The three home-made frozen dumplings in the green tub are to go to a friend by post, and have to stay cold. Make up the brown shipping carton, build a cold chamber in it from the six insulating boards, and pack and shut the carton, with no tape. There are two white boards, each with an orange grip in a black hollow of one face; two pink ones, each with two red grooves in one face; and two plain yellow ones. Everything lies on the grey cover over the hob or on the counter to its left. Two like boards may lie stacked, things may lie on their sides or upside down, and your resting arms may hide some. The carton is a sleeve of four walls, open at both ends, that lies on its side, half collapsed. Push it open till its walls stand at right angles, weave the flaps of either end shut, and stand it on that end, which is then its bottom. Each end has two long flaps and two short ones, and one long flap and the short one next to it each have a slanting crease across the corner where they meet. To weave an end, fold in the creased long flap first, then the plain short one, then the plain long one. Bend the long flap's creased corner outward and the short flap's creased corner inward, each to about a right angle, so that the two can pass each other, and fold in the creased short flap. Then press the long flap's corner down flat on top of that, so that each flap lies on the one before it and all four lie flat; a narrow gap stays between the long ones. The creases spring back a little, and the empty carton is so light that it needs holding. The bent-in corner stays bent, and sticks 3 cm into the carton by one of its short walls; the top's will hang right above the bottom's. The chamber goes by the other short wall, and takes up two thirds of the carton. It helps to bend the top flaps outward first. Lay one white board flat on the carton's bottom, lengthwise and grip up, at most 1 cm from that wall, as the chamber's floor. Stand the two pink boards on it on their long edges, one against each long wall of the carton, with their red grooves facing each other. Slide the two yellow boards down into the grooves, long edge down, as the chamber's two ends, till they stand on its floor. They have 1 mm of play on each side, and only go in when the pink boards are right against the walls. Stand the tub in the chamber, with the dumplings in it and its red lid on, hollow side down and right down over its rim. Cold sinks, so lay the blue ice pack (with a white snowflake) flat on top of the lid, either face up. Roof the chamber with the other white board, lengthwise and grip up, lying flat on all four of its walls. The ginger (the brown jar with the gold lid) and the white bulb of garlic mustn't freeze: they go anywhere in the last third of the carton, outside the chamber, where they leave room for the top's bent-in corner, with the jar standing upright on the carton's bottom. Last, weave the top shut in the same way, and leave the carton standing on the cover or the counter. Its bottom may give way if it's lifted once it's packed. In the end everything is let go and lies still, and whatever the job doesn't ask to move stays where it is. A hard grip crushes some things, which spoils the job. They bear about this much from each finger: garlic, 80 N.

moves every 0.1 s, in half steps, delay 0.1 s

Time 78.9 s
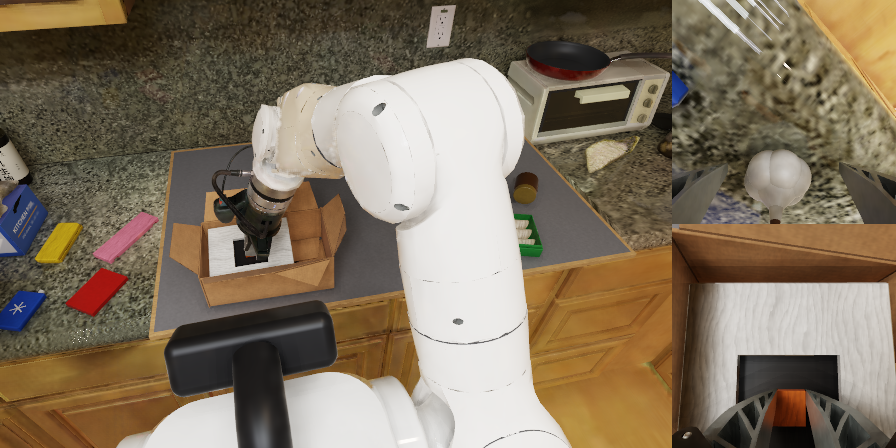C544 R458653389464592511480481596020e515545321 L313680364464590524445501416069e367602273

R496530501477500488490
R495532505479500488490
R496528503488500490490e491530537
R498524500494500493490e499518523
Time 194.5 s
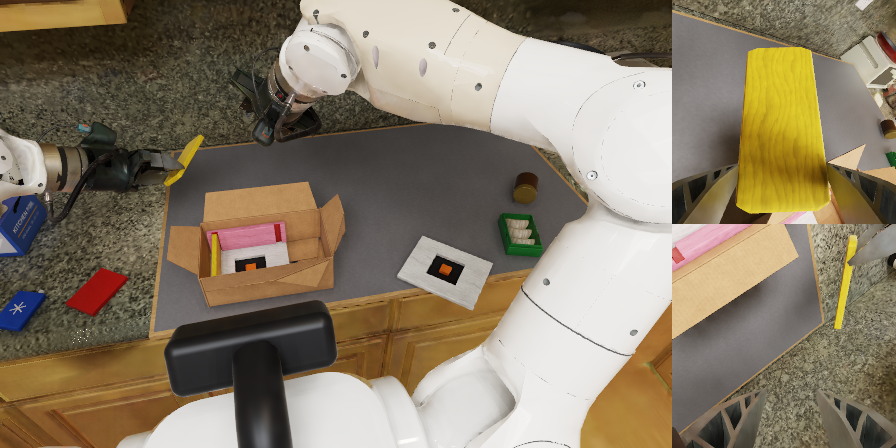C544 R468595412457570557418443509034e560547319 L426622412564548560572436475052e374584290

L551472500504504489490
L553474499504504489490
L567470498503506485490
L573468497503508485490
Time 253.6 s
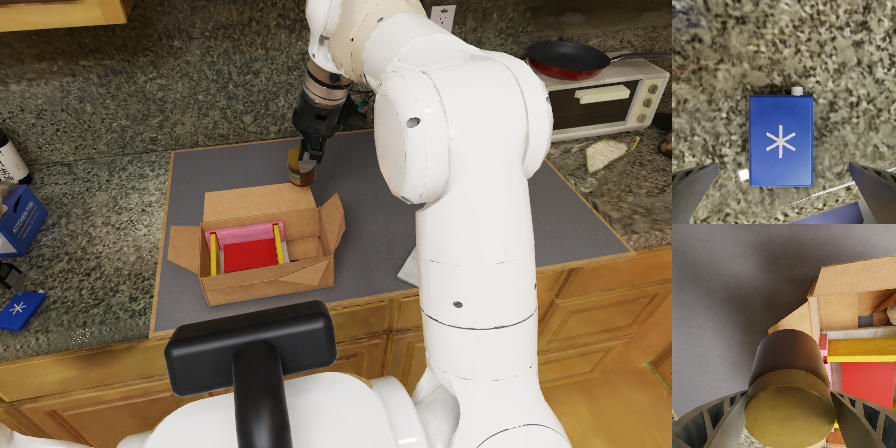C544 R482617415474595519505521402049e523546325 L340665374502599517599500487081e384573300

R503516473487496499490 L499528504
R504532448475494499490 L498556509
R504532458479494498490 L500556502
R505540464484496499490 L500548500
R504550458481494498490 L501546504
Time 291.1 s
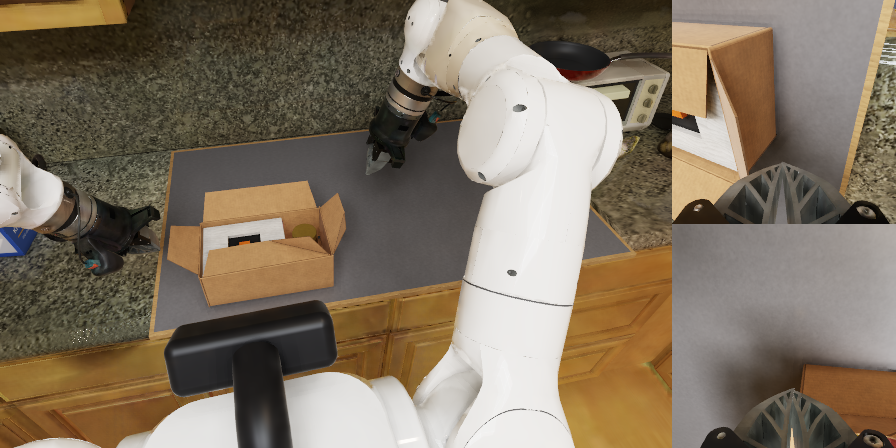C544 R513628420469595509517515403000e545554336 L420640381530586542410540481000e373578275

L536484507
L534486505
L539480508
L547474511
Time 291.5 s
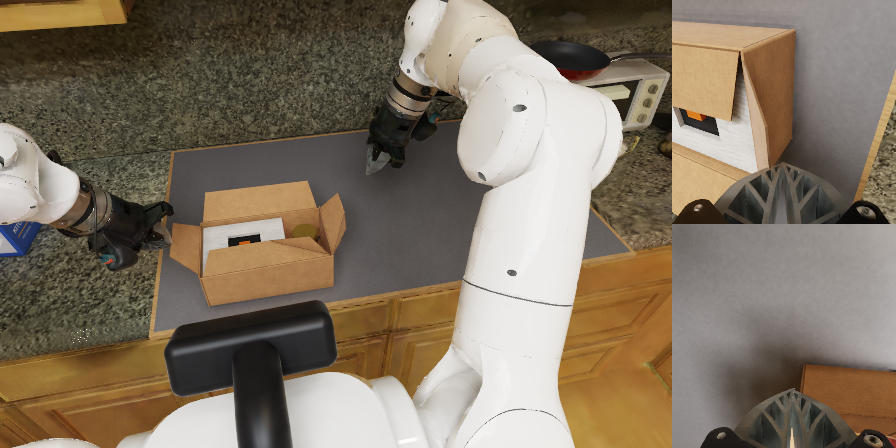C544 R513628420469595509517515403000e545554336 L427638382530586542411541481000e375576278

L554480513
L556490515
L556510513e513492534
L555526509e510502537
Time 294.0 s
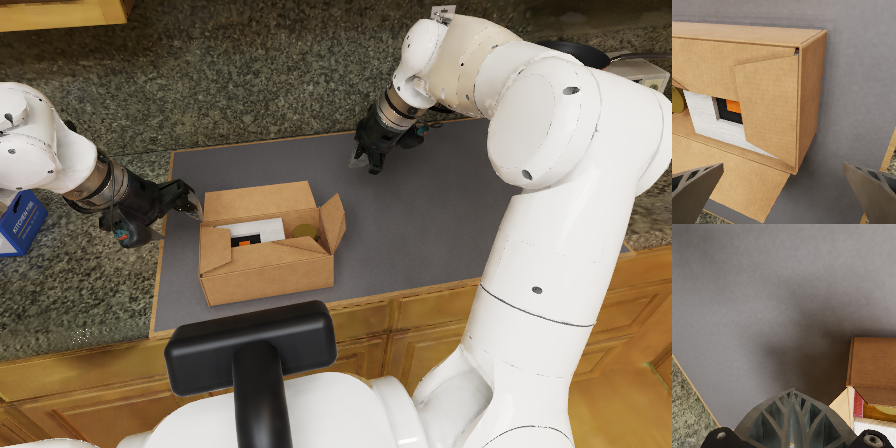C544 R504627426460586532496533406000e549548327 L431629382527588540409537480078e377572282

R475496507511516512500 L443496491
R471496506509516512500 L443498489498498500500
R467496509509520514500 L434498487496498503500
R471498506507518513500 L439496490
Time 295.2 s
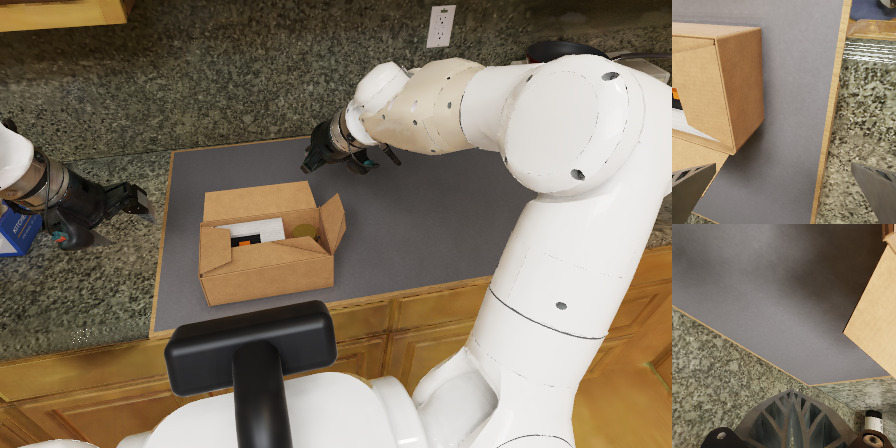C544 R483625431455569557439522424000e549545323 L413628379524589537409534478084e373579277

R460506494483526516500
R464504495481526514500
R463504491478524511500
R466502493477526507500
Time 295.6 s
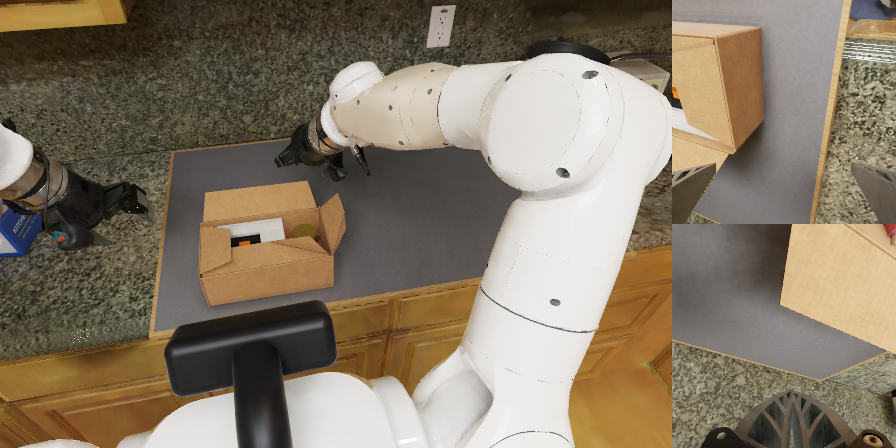C544 R476626430457571555423503436000e545546325 L413628379524589538409534478084e373579277

R467502490476524503500
R469502490474522501500e460506514
R471502490473522499500e457510519
R473502489471520500500
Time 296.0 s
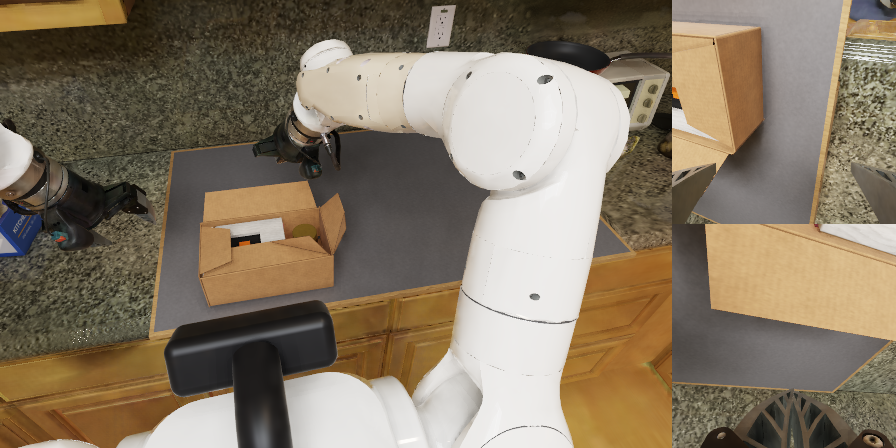C544 R470626428464580548413489452000e538546327 L413628379524589537409534478084e373580277

R473502487471520498500
R473502489473520496500
R473516487473518496500
R473528487473518496500
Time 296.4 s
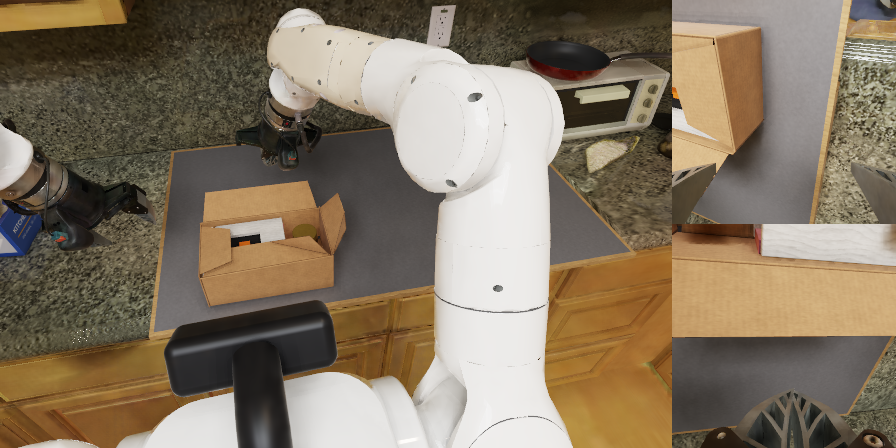C544 R465626424470589534407480470000e528549331 L413628379524589537409534478084e373580277

R482552492483510495500
R487570499493502497500e496526527
R497568495e514520526
R508534482
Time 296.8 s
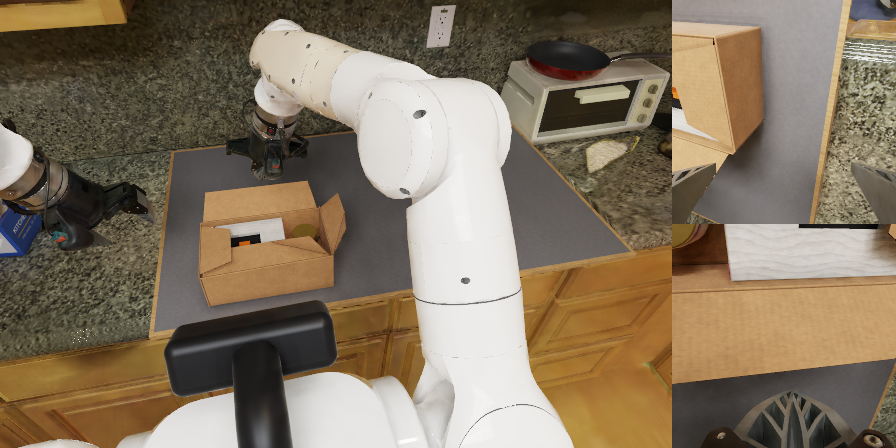C544 R461636423473593526405479478000e521554335 L413628379524589537409534478084e373580277

R513502473
R510486467
R507486466
R509486457e532478479
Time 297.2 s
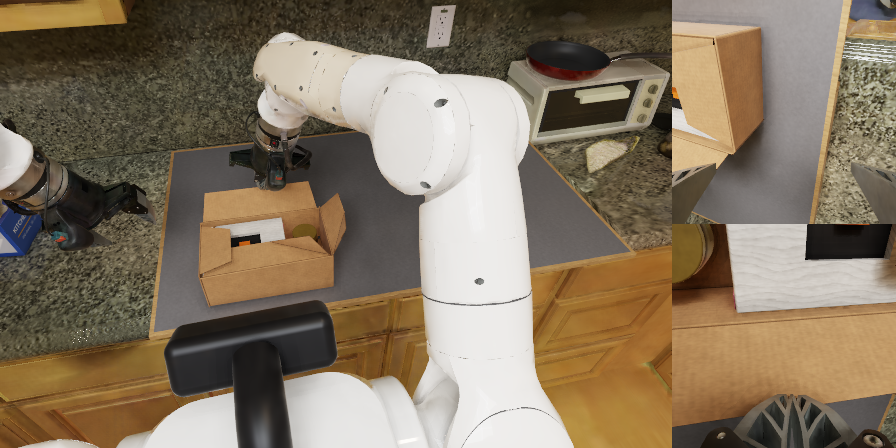C544 R463637419473593526405479478000e525552334 L413628379524589537409534478084e373580277

R512486449e540476475
R515494446
R518500447502502500500
R514516448
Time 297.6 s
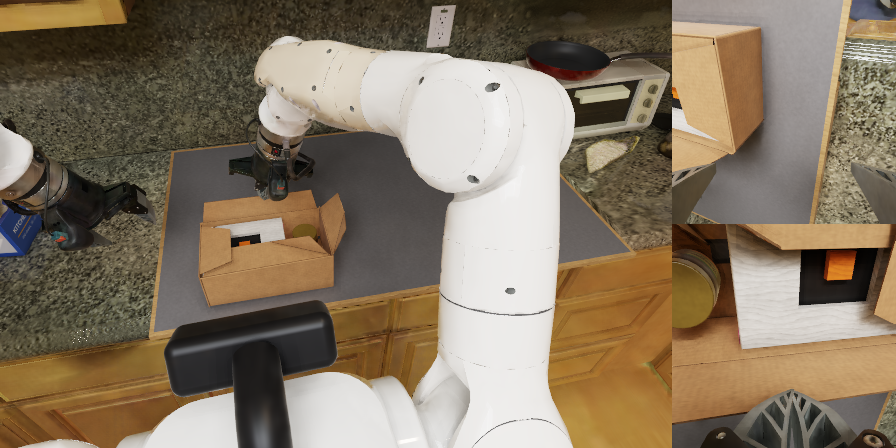C544 R465636409474593526405479479000e531547329 L413628379524589537409534478084e373580277

R510526449502500500500
R510538459e527494490
R507544466502498500500e524500499
R506546478
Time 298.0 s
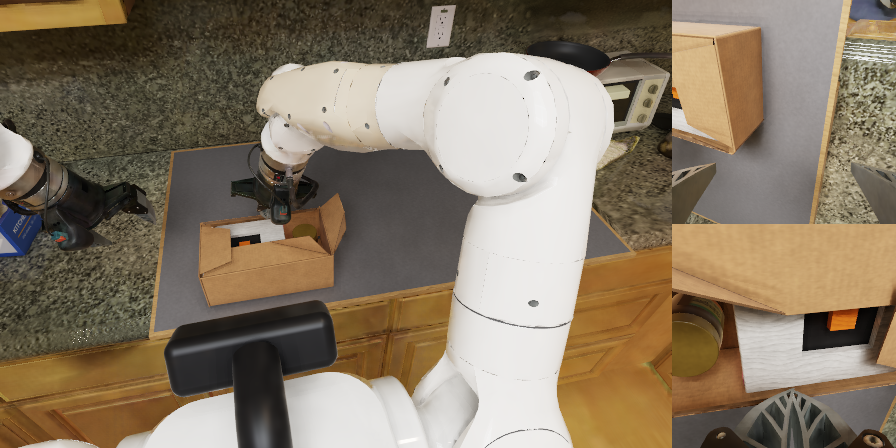C544 R466641402473592529405479479000e535544324 L413628379524589537409534478084e373580277

R505548485
R503530493
R505516493
R503478495
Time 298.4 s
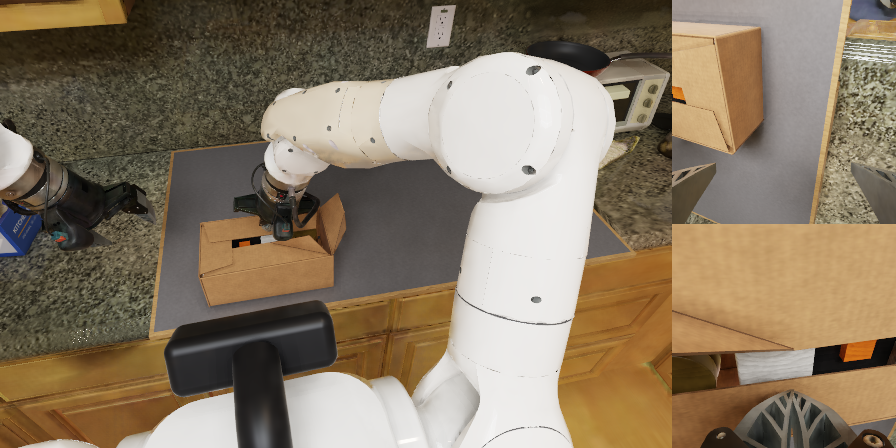C544 R467646400473592529405479478000e536545325 L413628379524589537409534478084e373580277

R503448495
R500424502
R506420501506502499500
R515424493507502496500
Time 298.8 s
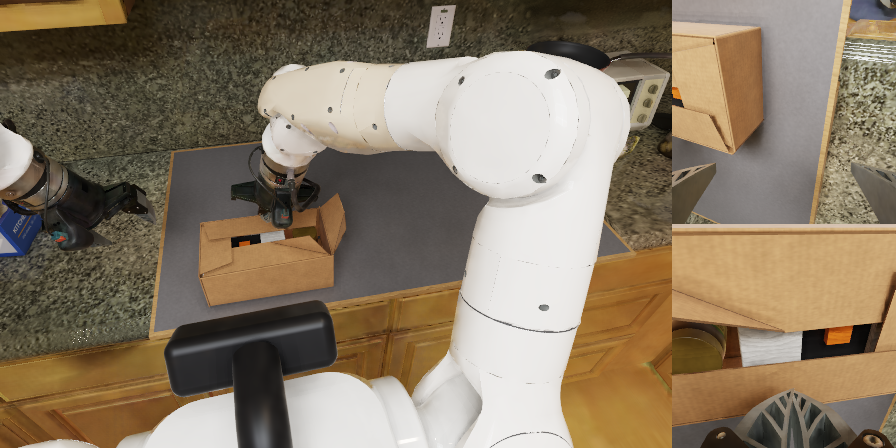C544 R467637399474592528405479479000e537543322 L413628379524589537409534478084e373580277

R514438491507500496500
R528460480512500491500e526484458
R546476466518500486500e533482444
R554482456519500484500
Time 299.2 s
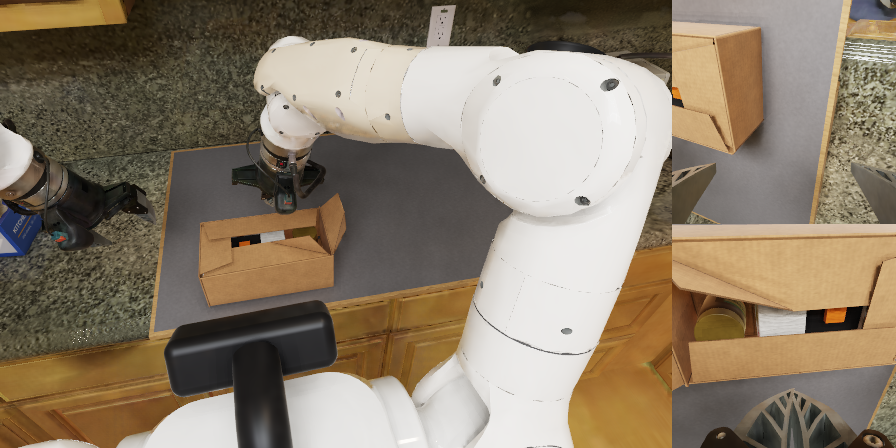C544 R472627396479591535403486478000e540539313 L413628379524589537409534478084e373580277

R557484458521500483500
R551486459519500484500
R544490464516500487500
R535490472512500489500
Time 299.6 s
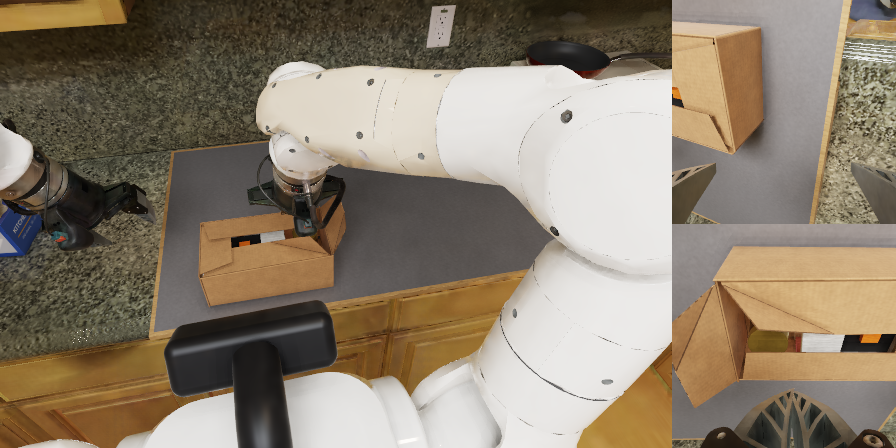C544 R482624388488588546403499478000e545536300 L413628379524589537409534478084e373580277

R521494483507500494500
R516494488507500494500
R520496488507500494500
R519496486507500494500
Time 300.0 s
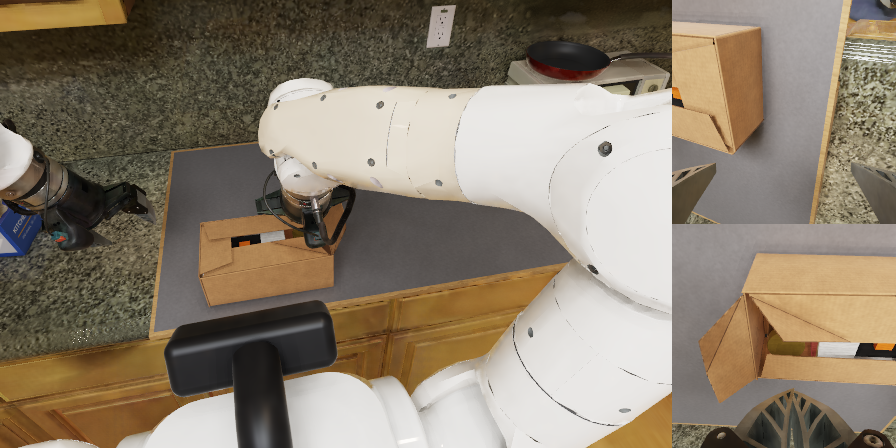C544 R486623384492585551403504478000e547536294 L413628379524589537409534478084e373580277

R516496488505500495500
R514496491505500495500
R512496491505500495500
R512496491505500495500
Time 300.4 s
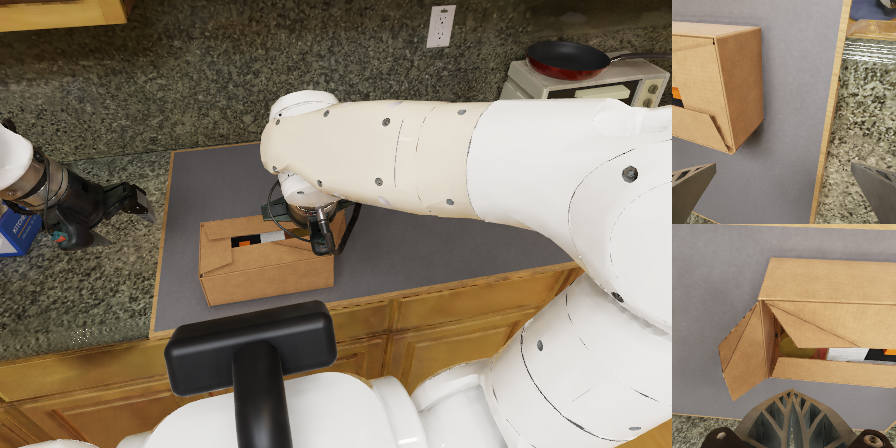C544 R489622382495584554403508478000e548536290 L413628379524589537409534478084e373580277

R512496491e512502489
R509498494e511502496
R504500497
R504500499
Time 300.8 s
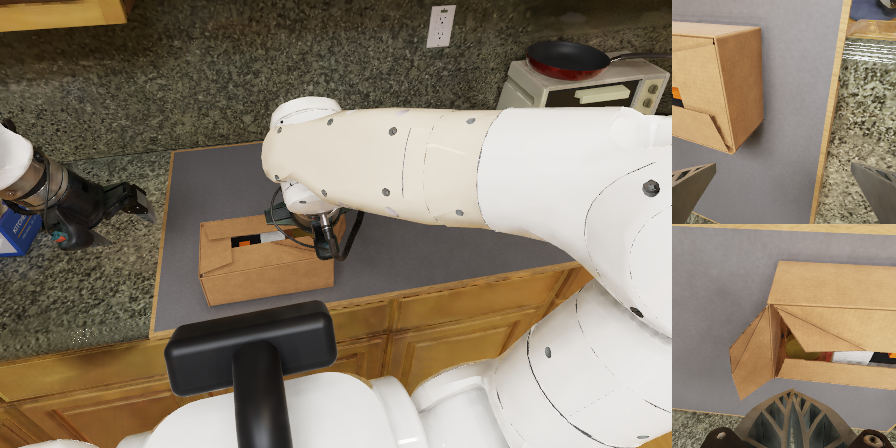C544 R491622381496583556403510479000e550536289 L413628379524589537409534478084e373580277

hold
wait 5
R526504517
R550510533
R545512527
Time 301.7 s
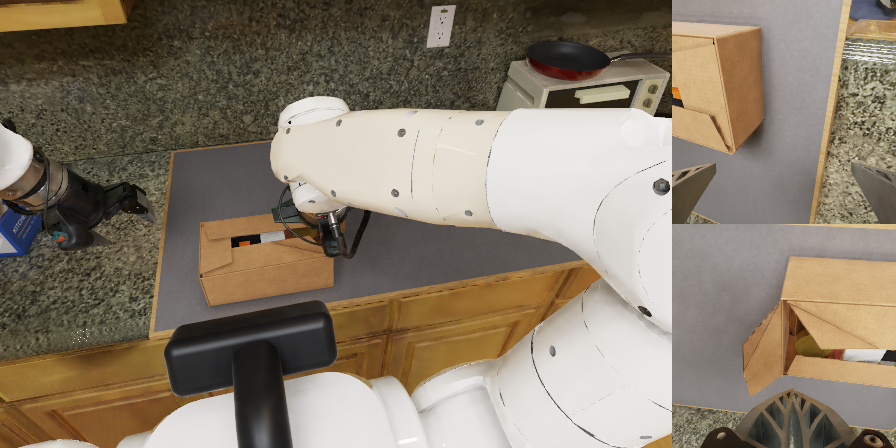C544 R495622384497582557403511479000e552536289 L413628379524589537409534478084e373580277

R542516526498498502500
R550520533
R542520524
R523540514
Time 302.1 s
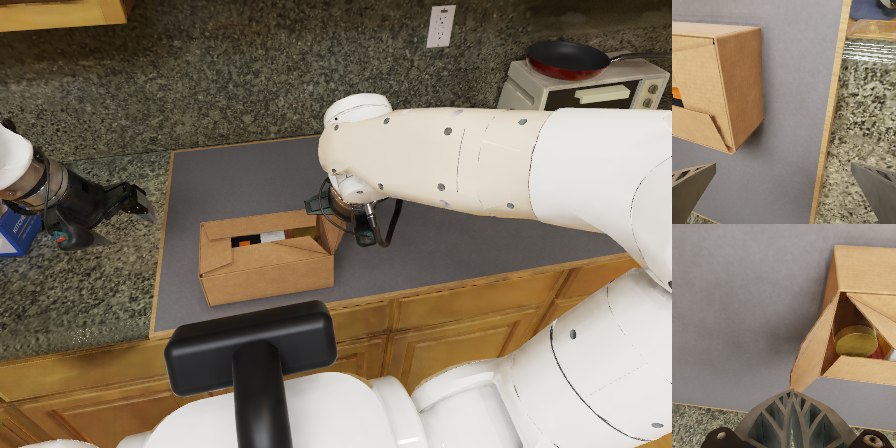C544 R505625390497582557403511478000e559539293 L413628379524589537409534478084e373580277

R514562509
R508552500
R501552496
R498564500
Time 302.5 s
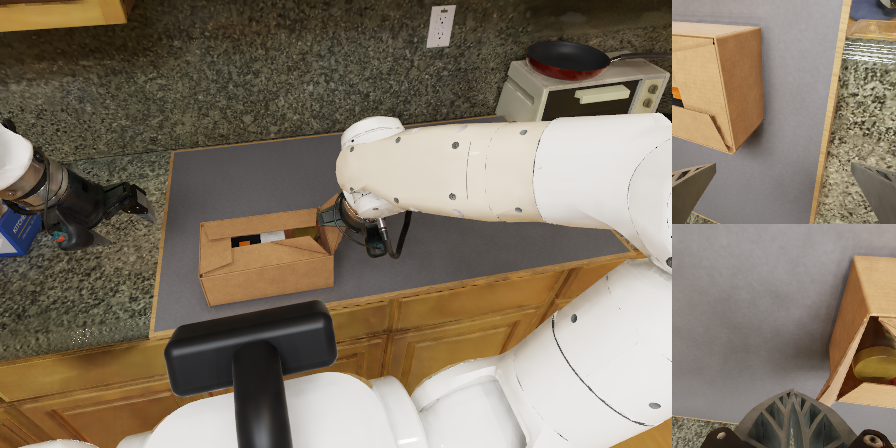C544 R508633392496582557403511478000e561540297 L413628379524589537409534478084e373580277

R501556494
R493514485e502504510
R484482481e504500489
R482478483
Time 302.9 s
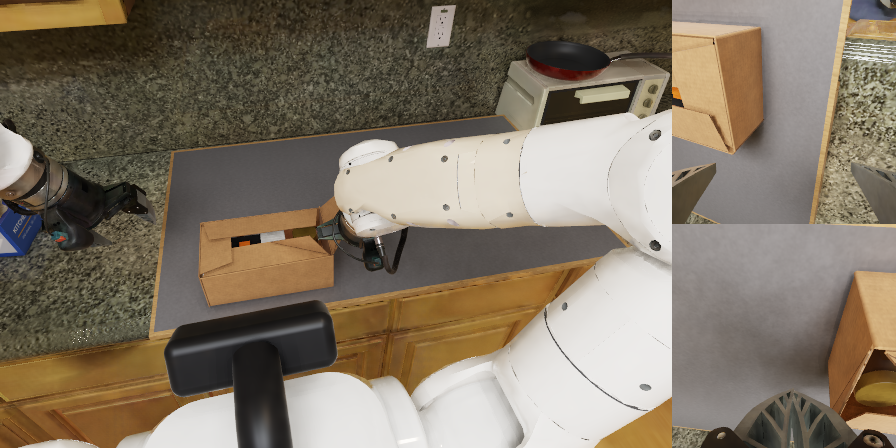C544 R508639391496583556403511478000e561541301 L413628379524589537409534478084e373580277

R483480489
R485484495
R482486500
R480490502
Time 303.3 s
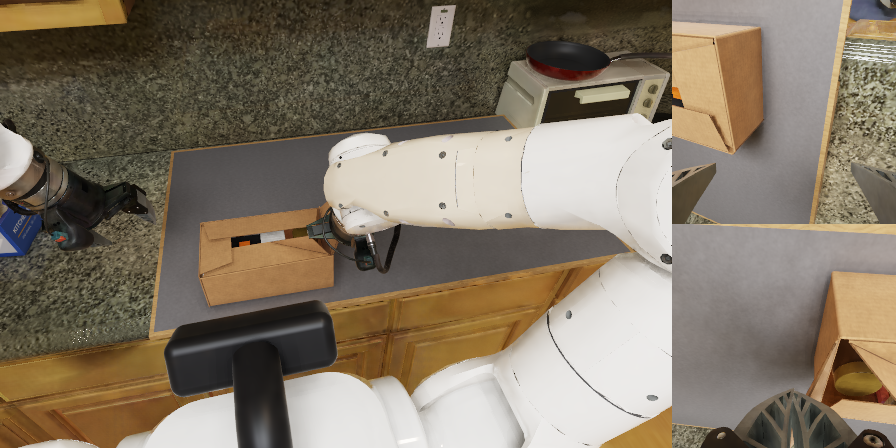C544 R504636388495583556403510478000e560540299 L413628379524589537409534478084e373580277

R480494504
R481500506
R479502506
R479506506
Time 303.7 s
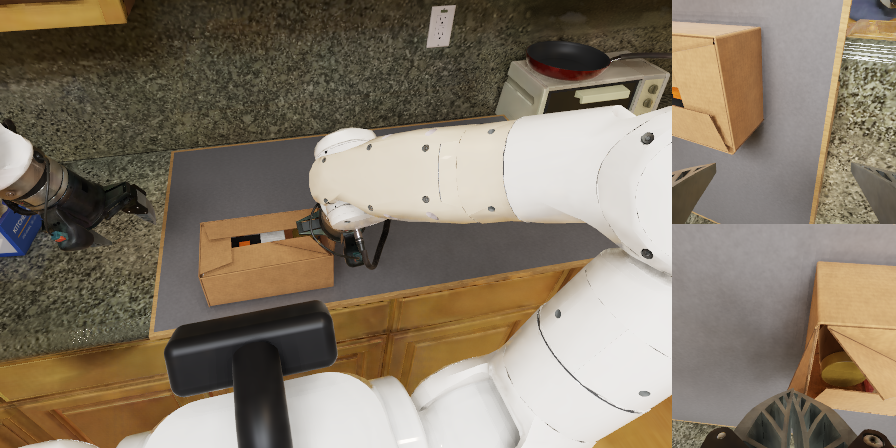C544 R500635389495583556403510478000e557539300 L413628379524589537409534478084e373580277

R479508508
R482510510
R484512510
R491510506
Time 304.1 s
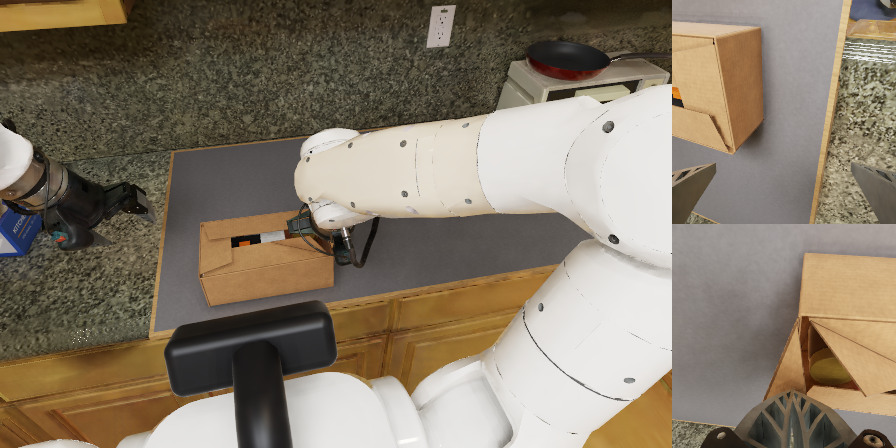C544 R496636391496582556403510478000e553538302 L413628379524589537409534478084e373580277

R496506501
R498484480
R502466461
R491450459
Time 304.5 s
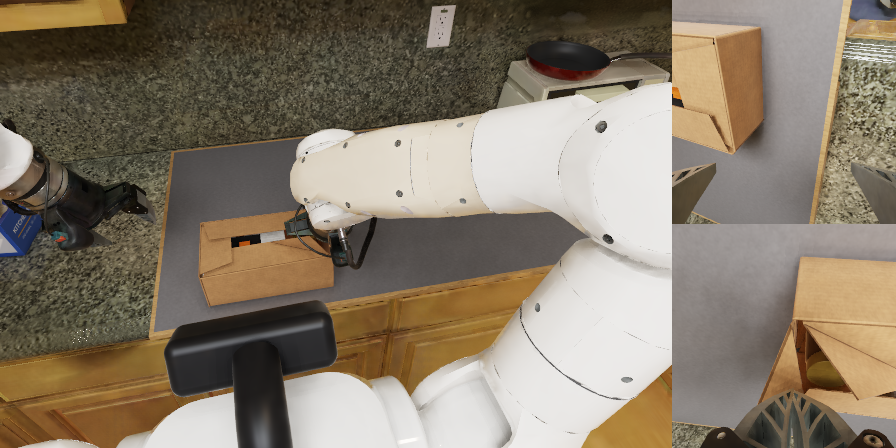C544 R496635389496583556403511478000e552538301 L413628379524589537409534478084e373580277

R482446465
R476442472
R473440479e499498476
R481462490e498498492
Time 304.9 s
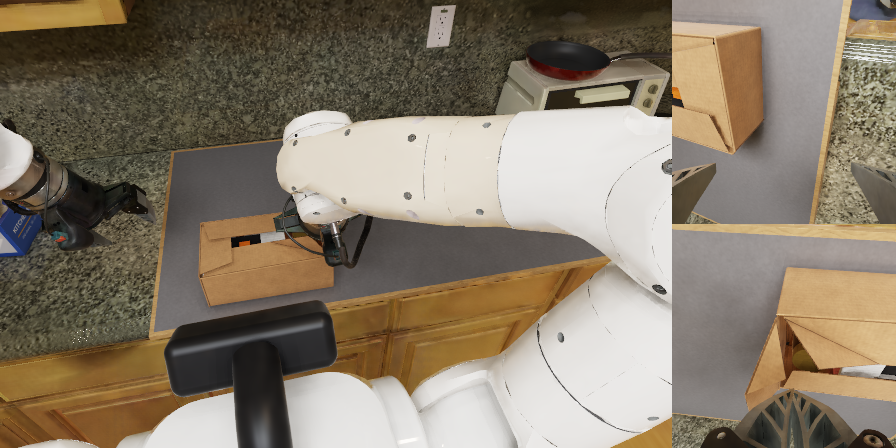C544 R493625381496583556403510478000e554537293 L413628379524589537409534478084e373580277

R492488500
hold
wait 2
R512504526
R523508552
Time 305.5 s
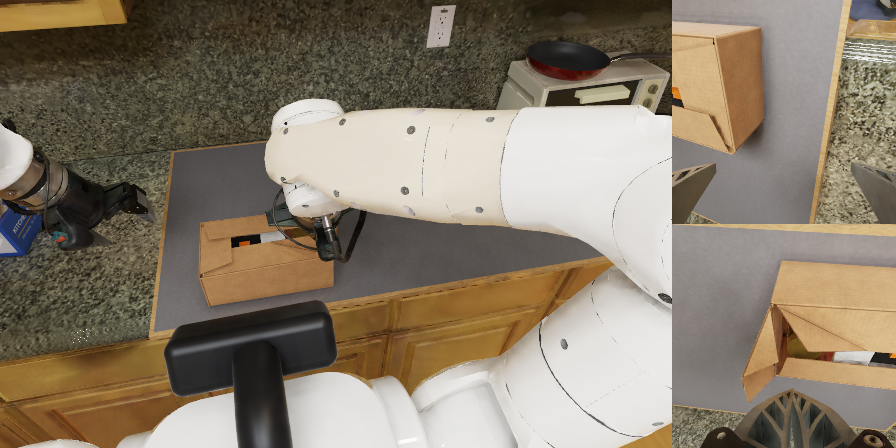C544 R492621381496582557403511478000e555537293 L413628379524589537409534478084e373580277

R526512558
R524512556
R527512562
R526512558
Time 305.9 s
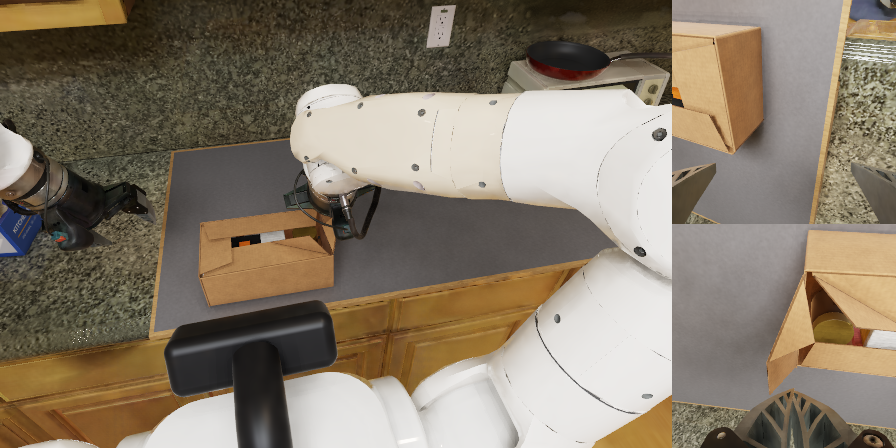C544 R497623393496582557403511478000e556539300 L413628379524589537409534478084e373580277

R526520556
R526528556
R522528545
R511546522
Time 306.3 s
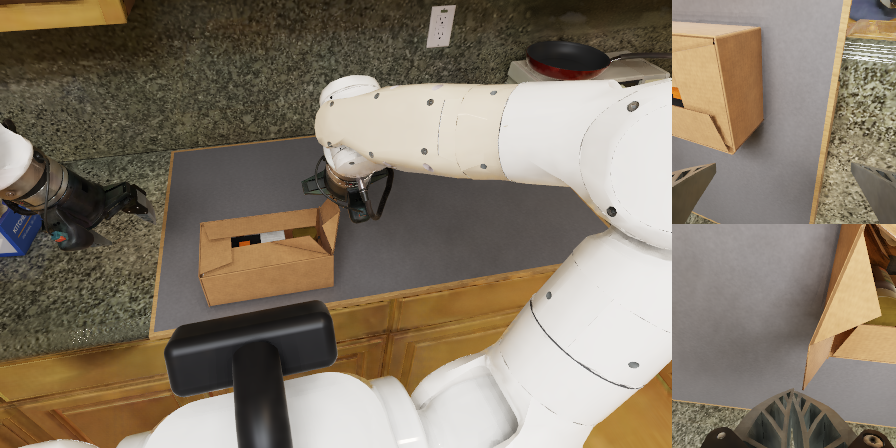C544 R503627405496582557403511478000e558541308 L413628379524589537409534478084e373580277

R502564510
R502560498
R480524490
R454494487
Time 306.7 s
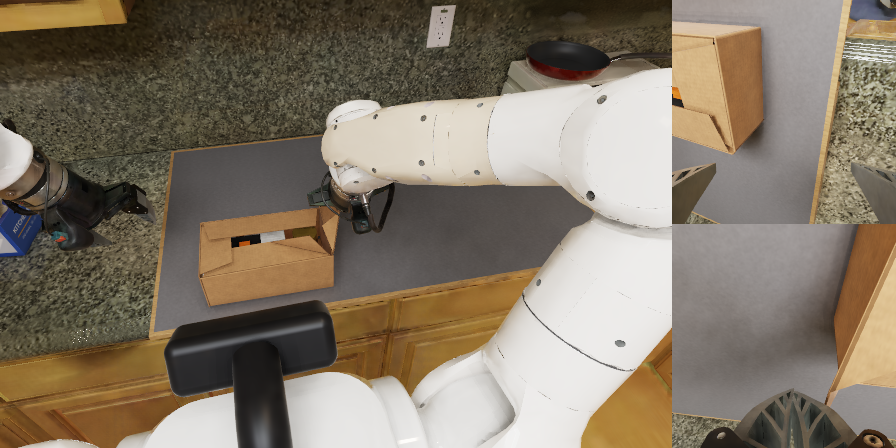C544 R503636407496583556403510478000e557543313 L413628379524589537409534478084e373580277

R442488488
R440492488e460494514
R442508488e457498521
R442522488
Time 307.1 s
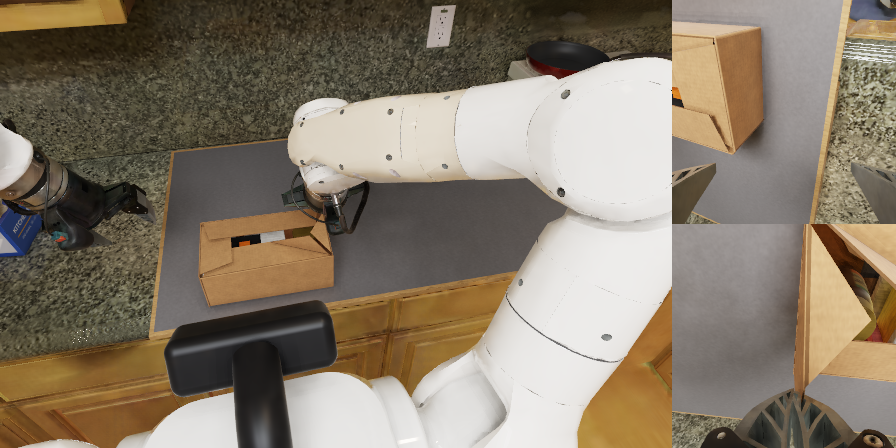C544 R492634404495582556403509478000e551542315 L413628379524589537409534478084e373580277

R455542489
R461552490
R478558492
R488556492
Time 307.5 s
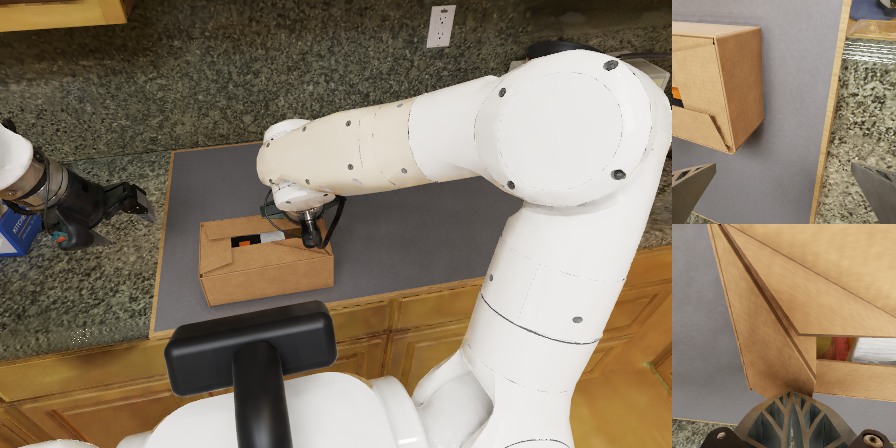C544 R483641403496582557403510479000e543542319 L413628379524589537409534478084e373580277

R497536495
R501518494
R501468496
R501428496
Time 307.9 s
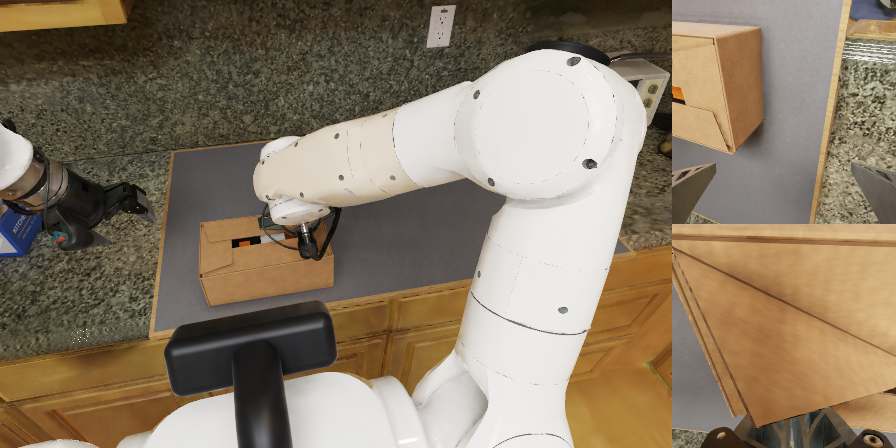C544 R483646402496583556403510478000e541543321 L413628379524589537409534478084e373580277

R500406492
R501412477
R508450451
R511480436e537494464
